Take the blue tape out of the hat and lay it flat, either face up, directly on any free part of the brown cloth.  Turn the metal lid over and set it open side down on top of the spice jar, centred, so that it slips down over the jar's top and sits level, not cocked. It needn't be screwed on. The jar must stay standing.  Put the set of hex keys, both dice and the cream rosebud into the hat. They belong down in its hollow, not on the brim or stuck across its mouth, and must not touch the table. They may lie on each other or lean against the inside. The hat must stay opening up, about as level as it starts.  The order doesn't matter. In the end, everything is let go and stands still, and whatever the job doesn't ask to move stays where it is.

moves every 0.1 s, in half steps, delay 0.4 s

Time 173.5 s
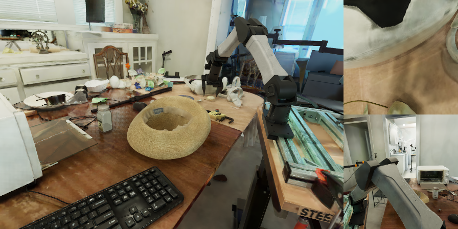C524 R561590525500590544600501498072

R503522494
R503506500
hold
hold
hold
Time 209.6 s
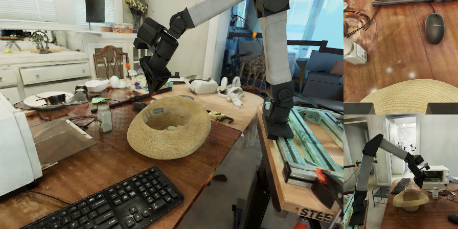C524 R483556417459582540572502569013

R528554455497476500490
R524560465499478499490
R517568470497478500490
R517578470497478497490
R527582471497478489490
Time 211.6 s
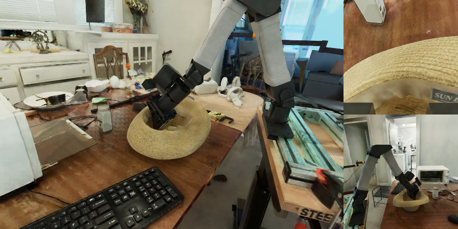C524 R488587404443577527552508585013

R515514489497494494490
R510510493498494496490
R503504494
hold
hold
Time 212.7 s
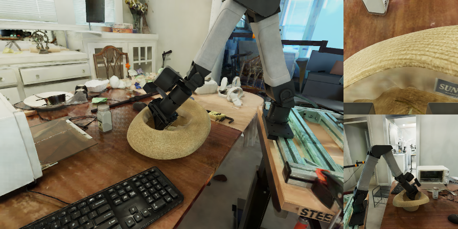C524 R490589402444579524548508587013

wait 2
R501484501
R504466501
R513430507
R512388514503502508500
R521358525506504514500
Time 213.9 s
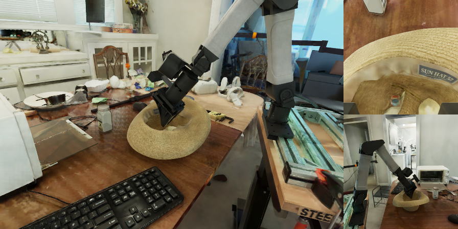C524 R497576402448582524548505587028

R559416565504504493512
R542424563501502496507
R515434546502498504505
R517448546500498503507
R528458553496498499507
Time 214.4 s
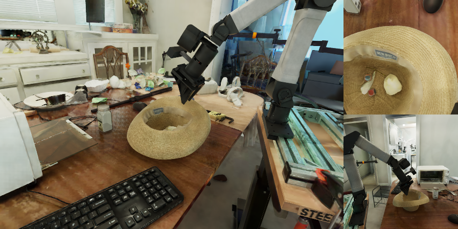C524 R516559413459586529554497584040

R520462546
R516470550497496503508
R523480554496496502509
R532488565496498499505
R535498565497496497508
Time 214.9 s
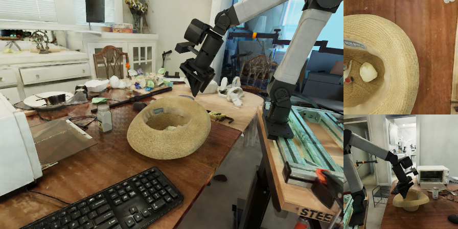C524 R526555421469591528557494582056

R537510564494494495509
R541518565494494492505
R526510548496492496500
R525508550496492496500
R529510557496494496500
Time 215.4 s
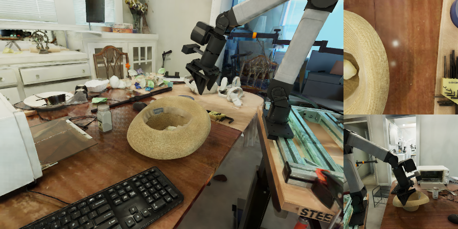C524 R535556433475594524559496580072

R538516571494496495500
R524504557499494499500
R521504557499494499500
R522508564499494499500
R531516572497496494500
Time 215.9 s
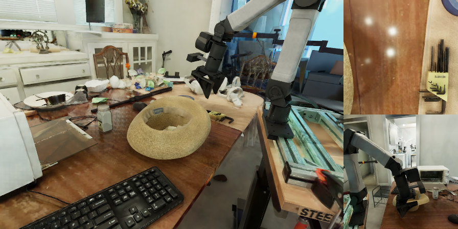C524 R545563442483597516560497580074

R522506556
R515506549503494500500
R509508546504496501500
R509512549503498500500
R506508546
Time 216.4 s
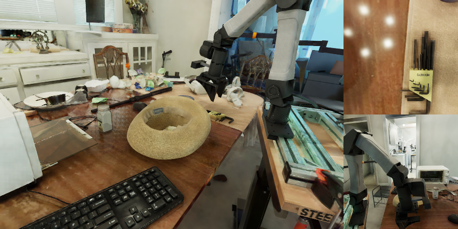C524 R552569450488599510561499580074

R499504543507498504500
R496502540509498505500
R493502537507498504500
R494502533507498504500
R493502534507500504500
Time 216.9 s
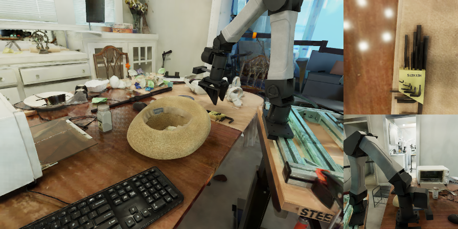C524 R557574455492600505559500580074

R493502534507500504500
R496502531507500504500
R496496531507500504500
R496490528507500504500
R494490527507500504500
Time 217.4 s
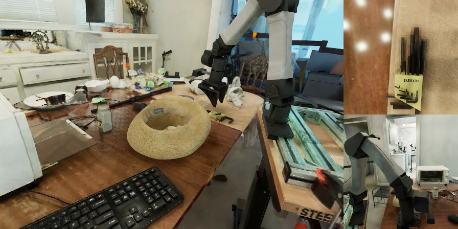C524 R557578456492600505559500581074

R494488527507500504500
R494488527507500504500
R494488527507500504500
R494490524506500505500
R495492514
R497496506
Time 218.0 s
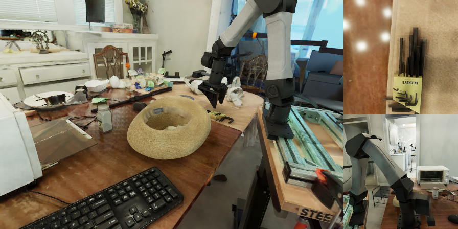C524 R557579457492600505559500581074

R497498503
R497498503
R499498501
hold
hold
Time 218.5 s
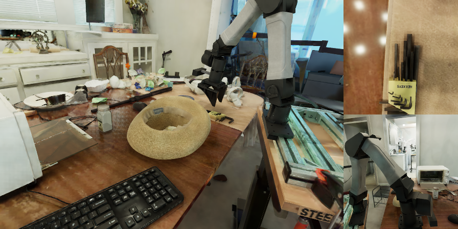C524 R557578460491599507559499581074

hold
R497526506
R496548507501502499500
R500562500496504496500
R508550486493504493500
R509544484494504495500
R508540486496504496500
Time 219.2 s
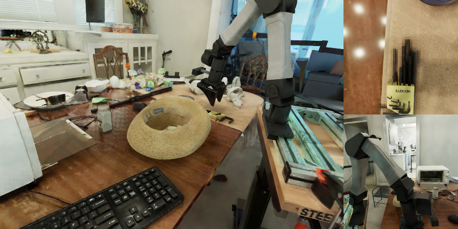C524 R556578462489599510559499581074

R513544480493504493500
R516544474490504493500
R516540474490504493500
R516536474491504492500
R516534474493504493500
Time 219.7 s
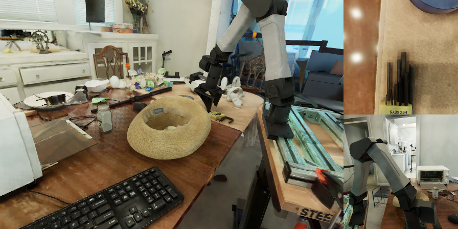C524 R553587466487598512559497581074

R515534475493504493500
R516532474493504493500
R519530471490504493500
R517522472491504495500
R517518472493504493500
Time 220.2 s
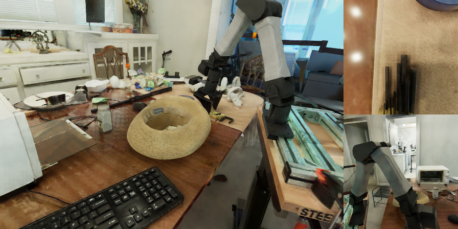C524 R553591466488599512559498581074

R516518471493504493500
R516518471493504493500
R516518471493504493500
R515514475493502493500
R509508484496502496500
R505504494
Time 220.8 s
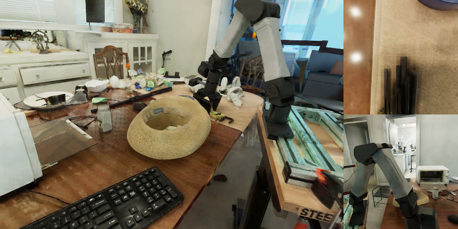C524 R553593466488599511559498581074

R504502496
hold
hold
R501500499500500500460
R500500500500500500460
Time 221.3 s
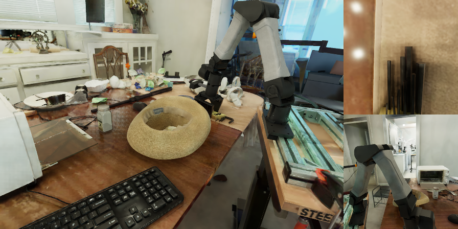C524 R555595463490599508560500580074

R500500500500500500460
R499498501500498500460
R500498503500498500460
R500498503500498500460
R493462499504494504490
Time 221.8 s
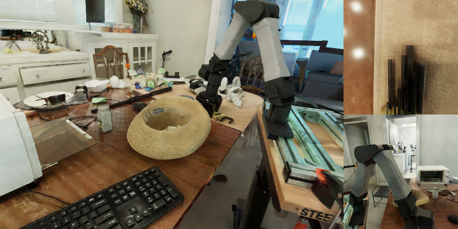C524 R555595462490599508561500580046

R488424495507488507490
R477394492513476518490
R456378503525466529490
R441386505528458537490
R443400491523454537490
R447416478514452535490
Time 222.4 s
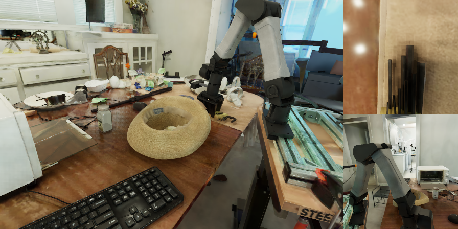C524 R557592459491599505559501581046

R446422472513450533490
R441422473511448535490
R439420469510446536490
R438422462506444532490
R434424456505442529490
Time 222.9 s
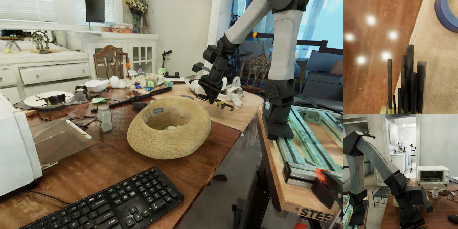C524 R550575458472595513540499592046

R429422453504440525490
R422414461504440525490
R416410464507442522490
R415412462508444521490
R419420452509444517490
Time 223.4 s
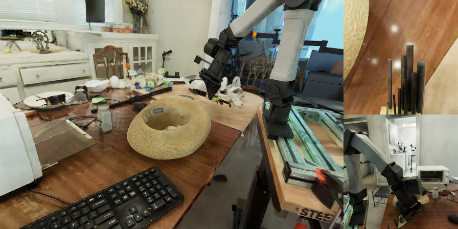C524 R544567447460592498509507599046

R424428447506446514490
R441442467506462514490
R441448467506464514490
R440450456505462510490
R446454458505466510490
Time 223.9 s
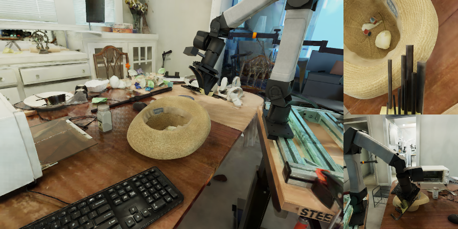C524 R534557434464591479473512596046

R442454457506464511490
R440452450506462511490
R445456460506468511490
R441458454505464515490
R441462449504460517490
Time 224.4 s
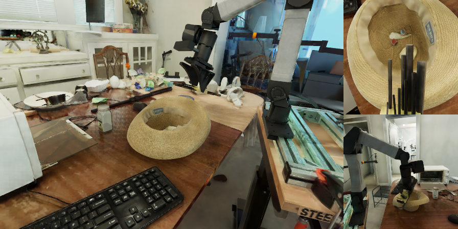C524 R527552423471591470450512586046

R449466461504468517490
R447470457499464518490
R443472450498460520490
R435480443494452524490
R434484436488448527490
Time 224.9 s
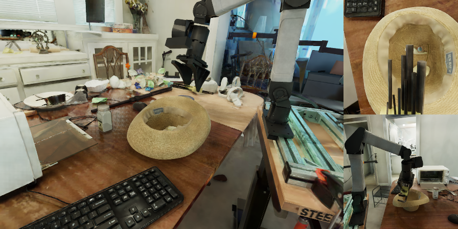C524 R520549414478591466433511574046

R437496445483450528490
R437504450481450529490
R437518459480452531490
R438526464480454531490
R447532475481462529490
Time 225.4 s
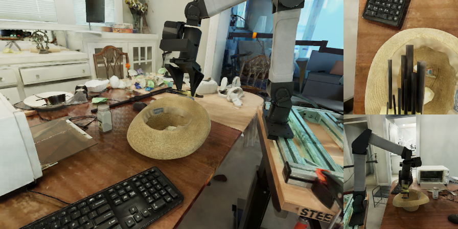C524 R513552403485590458415510551046

R455530483484470526490
R463522487487478523490
R477518490488484516490
R484516494489490512490
R487514496491494510490
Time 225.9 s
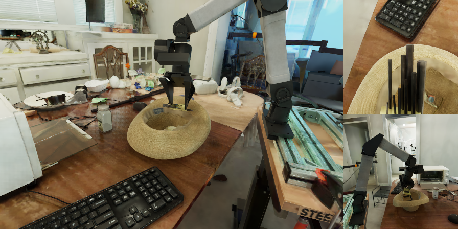C524 R507563398491584446404507527046

R487506496491496510490
R489502498491498510490
R489502498491498510490
R489504498492498509490
R490504496492498509490
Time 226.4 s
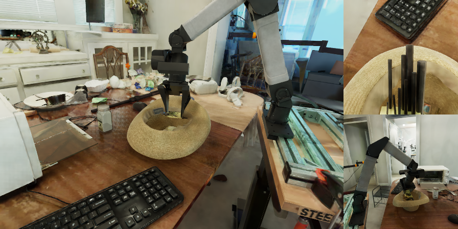C524 R505569398492582444402503519046

R490502496492498509490
R490496496493500507490
R490492496493500507490
R490490496493500507490
R490490496493500507490
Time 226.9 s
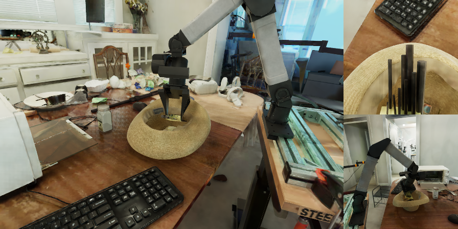C524 R505572399492582443402502518046

R490490496493500507490
R490490496493500507490
R491492495495500506490
R493492493496500504490
R496494496
R497494497
R497494500
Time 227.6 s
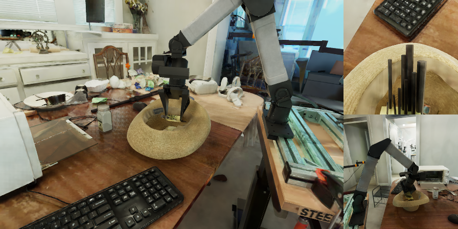C524 R504573399490581442402501518046

R497496500
R497496500
R499496501
R497496500
R497496500
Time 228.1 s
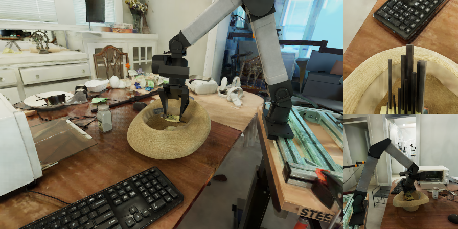C524 R504572398490579440402501518046

R499496501
R497496500
R499496501
R497496500
R499508501
R499518501
R501522501
R510526498
R510530498
R510534498498500493490
R513532498498500493490
R514536497497500492490
R514538497497500492490
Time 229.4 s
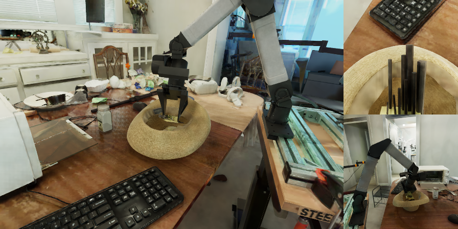C524 R502573399487579441402497518046

R513538498497500492490
R515532498498500490490
R515526498497500492490
R513524498498500493490
R513524498498500493490
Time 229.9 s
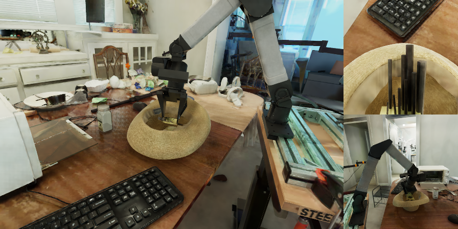C524 R502576399486579441402496518046

R513522498498500493490
R513520498498500493490
R511516497498500493490
R508510497
R504502498
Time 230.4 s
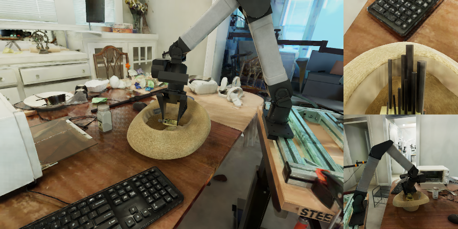C524 R502577399487579441402497518046

hold
hold
R500498500500500500514
R500498500500500500512
R500498500500500500511
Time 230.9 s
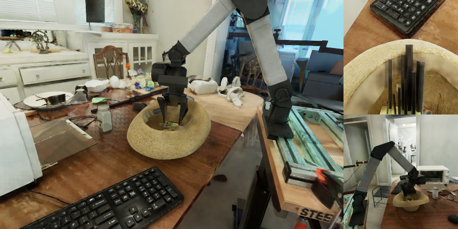C524 R503580398489579440402500518046

hold
hold
hold
hold
R495488506503500503500
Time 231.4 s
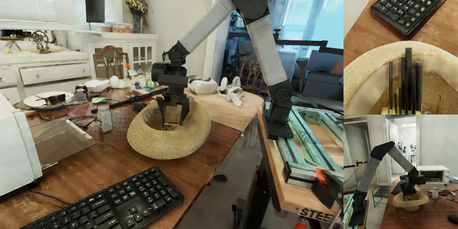C524 R503579398489579439402500518056

R491476510502500504500
R473470521500500511500
R450464533501500520500
R449454535506504520500
R460446526512506516500
R488430510520512505500
R507410507529518495500
R513408504532522489500
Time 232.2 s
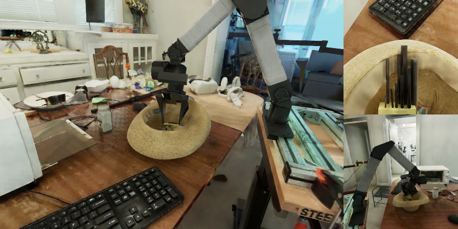C524 R502577400487578439402498519056

R509422505533524487500
R492434520535526489510
R482434532539528490510
R476428543542528493511
R479424549545528492505
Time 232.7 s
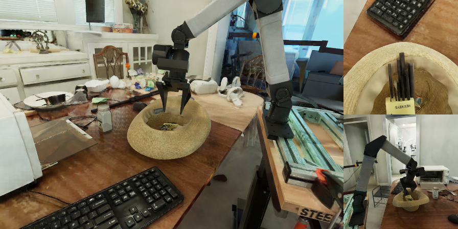C524 R504566400487585449403499524056

R485444540535522497500
R486466527523514502500
R491480516514508502500
R491482510510504504500
R488480508509504505500
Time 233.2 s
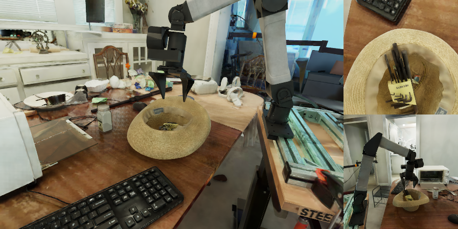C524 R503555405491595469407503537074

R486480506506502505500
R487482502503502506500
R493488502
R497494500
R497494500
